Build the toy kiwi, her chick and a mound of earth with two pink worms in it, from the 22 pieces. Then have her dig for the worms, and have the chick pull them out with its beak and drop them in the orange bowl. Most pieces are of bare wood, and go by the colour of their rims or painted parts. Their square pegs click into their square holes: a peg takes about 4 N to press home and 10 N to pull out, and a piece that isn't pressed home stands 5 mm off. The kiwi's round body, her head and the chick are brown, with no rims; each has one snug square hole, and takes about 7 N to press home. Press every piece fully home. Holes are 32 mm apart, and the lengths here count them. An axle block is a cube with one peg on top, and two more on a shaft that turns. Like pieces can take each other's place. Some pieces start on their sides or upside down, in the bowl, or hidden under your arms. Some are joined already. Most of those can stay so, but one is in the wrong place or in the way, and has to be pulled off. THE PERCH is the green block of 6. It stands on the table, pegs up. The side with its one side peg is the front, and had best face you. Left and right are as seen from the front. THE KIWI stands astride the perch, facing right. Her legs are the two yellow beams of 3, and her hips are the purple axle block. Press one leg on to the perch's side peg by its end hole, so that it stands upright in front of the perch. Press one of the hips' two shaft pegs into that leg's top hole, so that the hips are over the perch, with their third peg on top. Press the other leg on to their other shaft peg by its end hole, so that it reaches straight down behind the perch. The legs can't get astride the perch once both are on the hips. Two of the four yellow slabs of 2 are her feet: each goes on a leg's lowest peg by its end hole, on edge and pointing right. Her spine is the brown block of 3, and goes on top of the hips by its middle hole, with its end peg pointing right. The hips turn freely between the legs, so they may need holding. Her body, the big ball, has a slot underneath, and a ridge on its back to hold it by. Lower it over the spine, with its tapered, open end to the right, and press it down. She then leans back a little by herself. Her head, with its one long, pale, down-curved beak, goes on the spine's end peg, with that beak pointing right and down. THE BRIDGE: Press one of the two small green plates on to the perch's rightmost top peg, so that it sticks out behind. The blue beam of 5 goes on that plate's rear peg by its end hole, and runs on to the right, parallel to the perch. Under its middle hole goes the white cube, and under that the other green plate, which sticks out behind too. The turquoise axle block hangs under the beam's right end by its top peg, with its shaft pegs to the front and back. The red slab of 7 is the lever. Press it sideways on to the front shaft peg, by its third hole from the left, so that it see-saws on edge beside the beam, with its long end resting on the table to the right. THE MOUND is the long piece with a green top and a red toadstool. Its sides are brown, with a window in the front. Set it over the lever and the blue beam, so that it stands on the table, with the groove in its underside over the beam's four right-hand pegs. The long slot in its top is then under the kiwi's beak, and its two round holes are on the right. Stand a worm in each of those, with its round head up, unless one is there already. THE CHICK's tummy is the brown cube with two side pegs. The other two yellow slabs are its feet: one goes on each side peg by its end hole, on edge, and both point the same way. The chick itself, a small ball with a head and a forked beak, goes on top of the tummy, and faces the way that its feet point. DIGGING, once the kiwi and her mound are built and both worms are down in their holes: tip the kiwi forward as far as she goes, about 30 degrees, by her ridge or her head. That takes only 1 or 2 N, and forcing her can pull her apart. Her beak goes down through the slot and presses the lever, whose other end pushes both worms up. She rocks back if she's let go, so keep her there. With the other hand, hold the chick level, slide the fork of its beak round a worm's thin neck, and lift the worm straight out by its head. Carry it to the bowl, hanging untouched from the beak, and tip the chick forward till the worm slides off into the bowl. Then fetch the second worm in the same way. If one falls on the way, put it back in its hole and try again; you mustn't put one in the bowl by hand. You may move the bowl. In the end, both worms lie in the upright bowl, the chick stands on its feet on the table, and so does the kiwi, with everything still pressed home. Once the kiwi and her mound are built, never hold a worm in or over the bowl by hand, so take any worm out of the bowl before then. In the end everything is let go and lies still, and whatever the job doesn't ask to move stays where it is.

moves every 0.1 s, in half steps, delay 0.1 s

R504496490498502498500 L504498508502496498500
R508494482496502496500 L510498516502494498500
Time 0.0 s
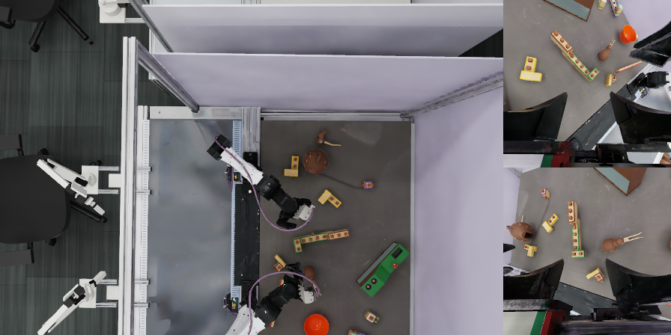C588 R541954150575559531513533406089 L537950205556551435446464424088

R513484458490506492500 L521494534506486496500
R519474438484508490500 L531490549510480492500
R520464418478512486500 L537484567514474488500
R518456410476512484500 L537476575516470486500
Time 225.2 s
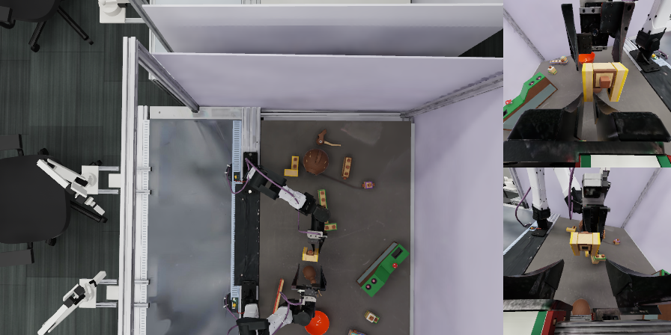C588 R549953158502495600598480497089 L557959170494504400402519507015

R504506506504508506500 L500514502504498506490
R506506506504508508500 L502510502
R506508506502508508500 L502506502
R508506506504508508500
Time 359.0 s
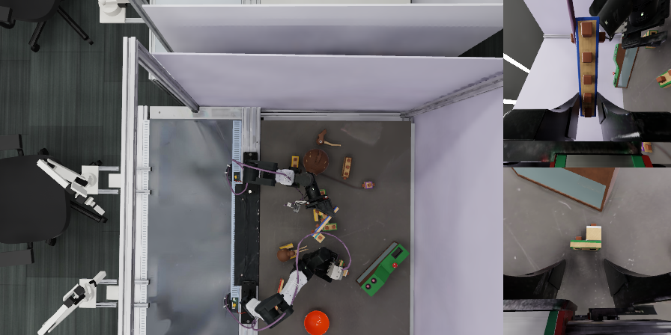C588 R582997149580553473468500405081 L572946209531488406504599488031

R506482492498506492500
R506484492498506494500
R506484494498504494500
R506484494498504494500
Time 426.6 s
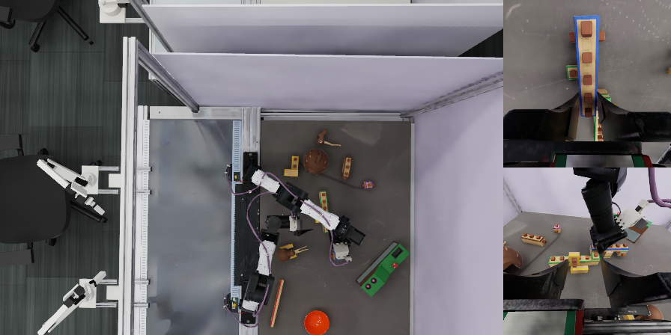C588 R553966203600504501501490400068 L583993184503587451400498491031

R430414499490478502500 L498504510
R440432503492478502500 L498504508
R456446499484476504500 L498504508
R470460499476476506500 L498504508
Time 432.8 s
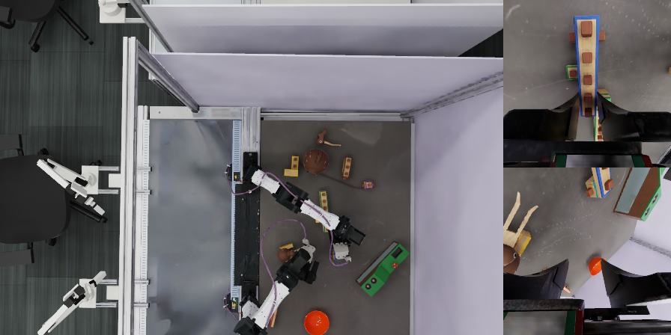C588 R551975143558581489575442468068 L583993184503587451400498492031

R445528433483494544500
R439536429483494544500
R439538427483494544500
R430544421483496544500
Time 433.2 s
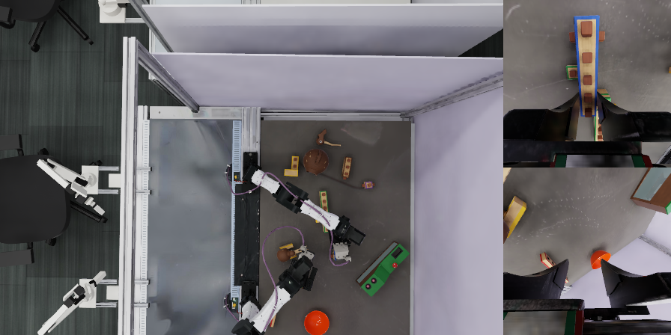C588 R545977134545588485583453472068 L583993184503587451400498492031

R427546423485494546500
R425548423485494546500
R419548424487494548500
R415546428489494548500
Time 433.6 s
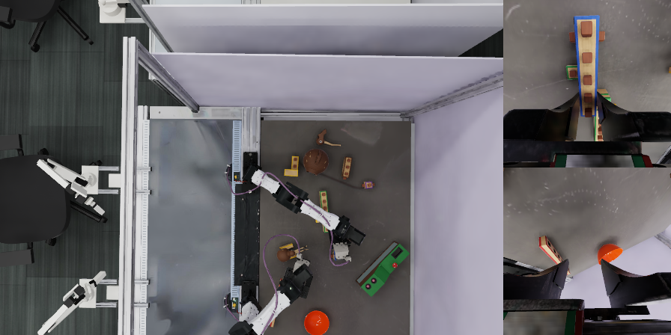C588 R538982124531593480590465474068 L583993184503587451400498492031

R413544432491496546500
R415538440493496544500
R421532450495496542500
R429526459497496538500
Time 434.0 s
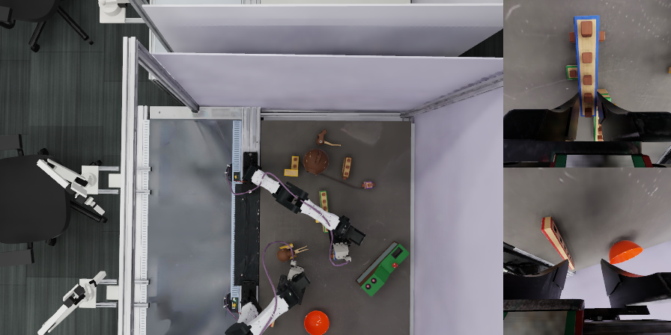C588 R530988115517596477594478476068 L583993184503587451400498492031

R435522465497496534500
R441520471497498532500
R446516475497498530500
R450514477497498528500
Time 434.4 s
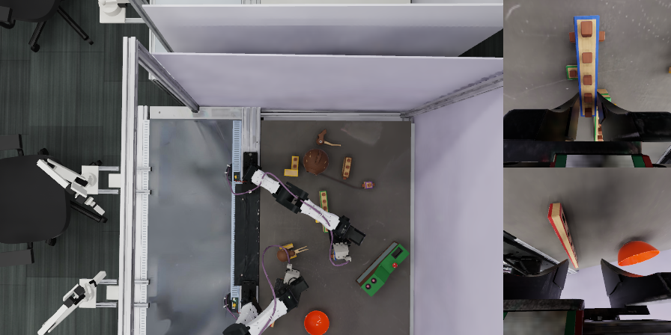C588 R525990111509597478596486477068 L583993184503587451400498492031

R450514477496500526500
R450514477496500526500
R450512479496500526500
R454510481496500524500
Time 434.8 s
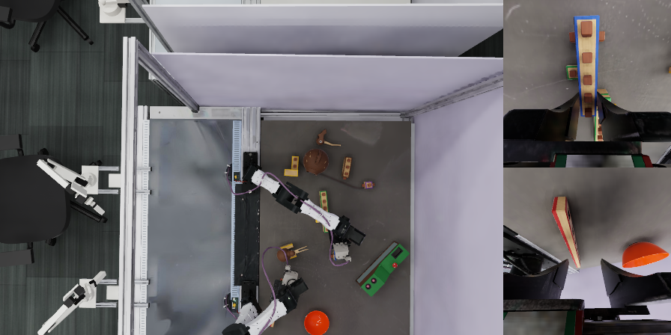C588 R522991109505597478597490477068 L583993184503587451400498492031

R456508483496500524500
R460508485496500522500
R462506485494500520500
R464506487494500520500
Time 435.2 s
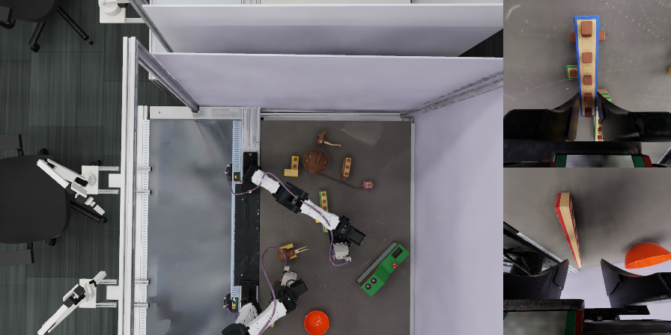C588 R521992109503598478597492477068 L583993184503587451400498492031

R464506487494500520500
R464506487494500520500
R464506487494500520500
R464506487494500520500
R464506487494500520500
R468504489496500518500
R476504492496500514500
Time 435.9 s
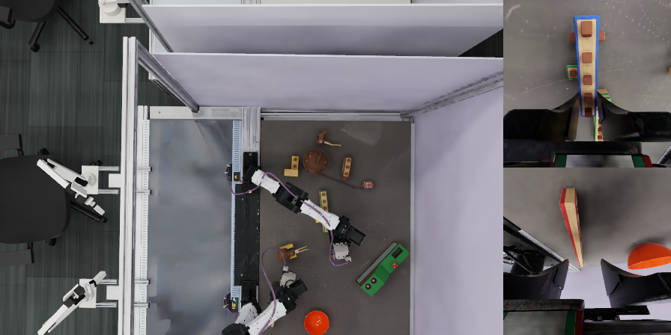C588 R519992108500597477597495477068 L583993184503587451400498492031

R486502496498500508500
R492502496
R494502498
R496502498
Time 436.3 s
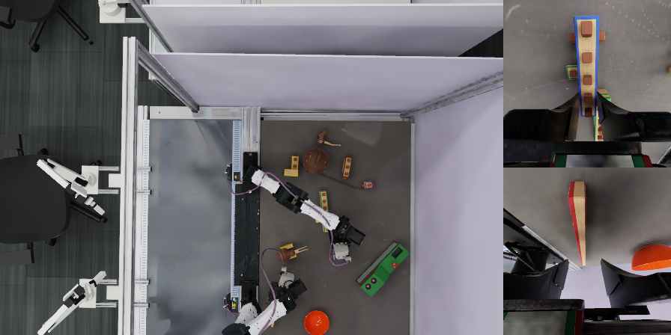C588 R517992107497597476597498478068 L583993184503587451400498492031

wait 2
R494504496498502504466
R490506492498502504466
R488506492498502504475
R488506492
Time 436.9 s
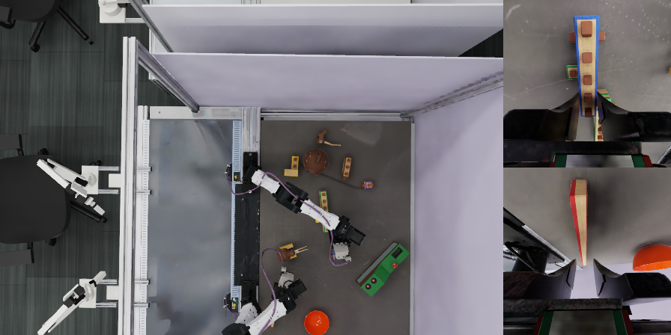C588 R516993107496597476597499477035 L583993184503587451400498492031

R492502496
R496500496
R498502498
R500504498
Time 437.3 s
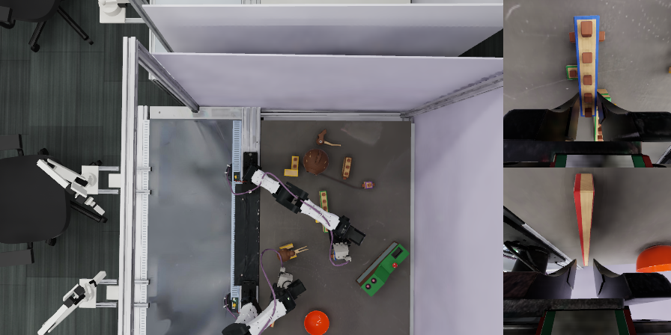C588 R515993106494597475597500477034 L583993184503587451400498492031

R500510496
R502514498
R504518498
R508520500
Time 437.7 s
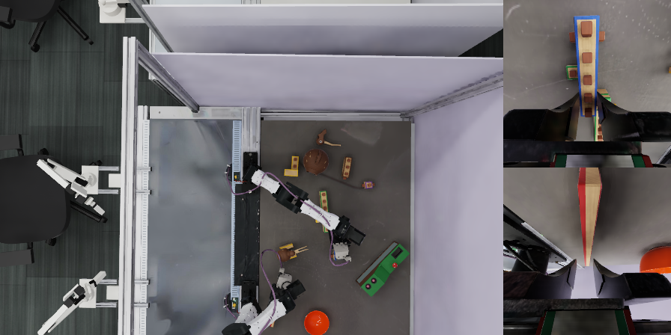C588 R514995105492596474597502477034 L583993184503587451400498492031

R512516502504500494500
R512518504504500494500
R514518504504500494500
R512522502504500494500
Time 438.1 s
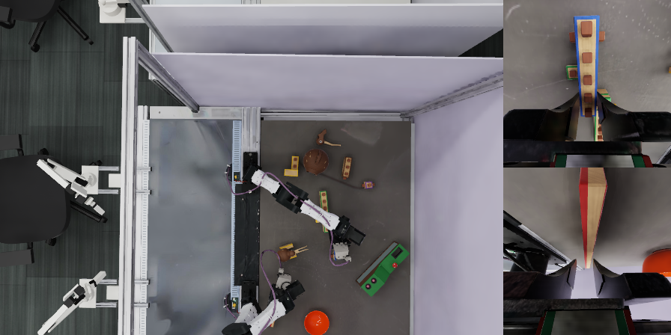C588 R513997104492596475597502477034 L583993184503587451400498492031

R512522502
R512524502
R512524502
R512524502
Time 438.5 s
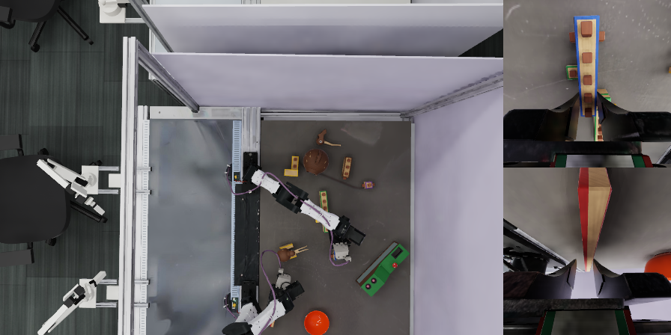C588 R513999103493597475597501477034 L583993184503587451400498492031

R512520502
R514514504
R514508504
R512504504
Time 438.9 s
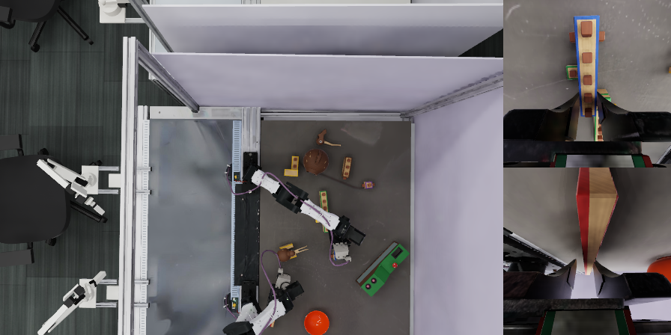C588 R513999103493597475597501477034 L583993184503587451400498492031

R512504504
R510504504
R510504504
R510504504
R510504504
R510504504
R508504502
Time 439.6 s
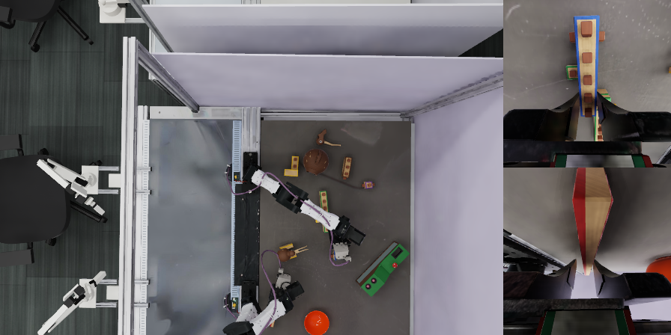C588 R514999103493597476597501477034 L583993184503587451400498492031

R506502502
R504500500
hold
hold
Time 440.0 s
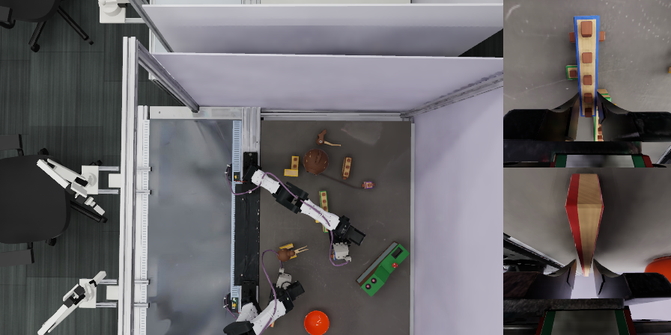C588 R514999104494597476597500477034 L583993184503587451400498492031

R502500500500500500466
R502500500500500500466
R502500500500500500478
R500500500500500500486
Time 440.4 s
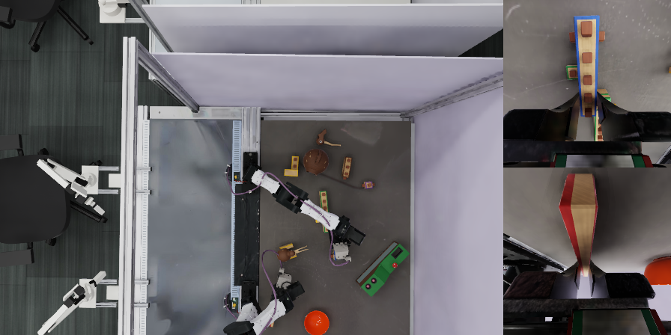C588 R514999103494597476597500477015 L583993184503587451400498492031

R502500500500500500486
R500500500500500500486
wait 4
R502492500
R502484500
R506470502
R512454502500504500490
R534442507500512500490
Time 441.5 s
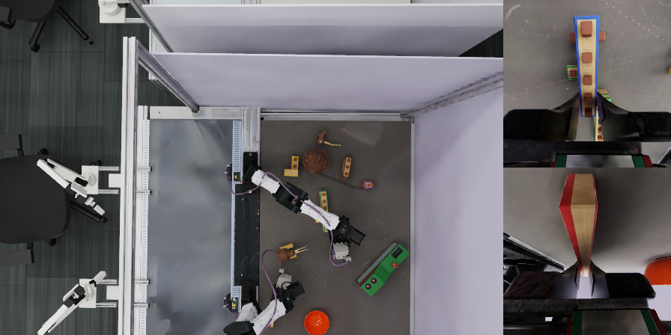C588 R514999103494597476597501477015 L583993184503587451400498492031

R554436511500518498490
R572452509500526498490
R574470505500528502490
R568484501500528502490
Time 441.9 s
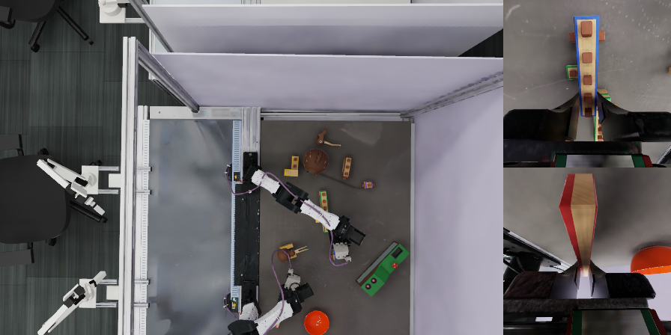C588 R523995105493597477595499469015 L583993184503587451400498492031

R560490501500526500490
R552492503500522498490
R546494503500518496490
R540494503500516494490
